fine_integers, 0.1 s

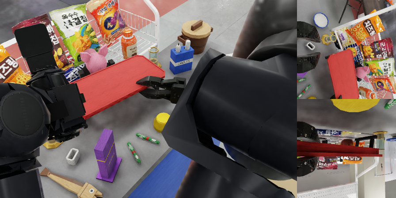R 449 -103 84, 88 47 0, 1 -1 100, 28. L 397 230 290, 63 -31 -71, -45 -89 0, 27. Camera -13 426 726, 44 -55 -71, -78 -62 0
44940,-10279,8427,9499,15586,15730,2787,39653,22994,28960,26830,-6385,11035,2719

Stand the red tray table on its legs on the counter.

45155,-10234,6974,9404,15632,15612,0,39689,22993,29021,26818,-6404,11054,2748
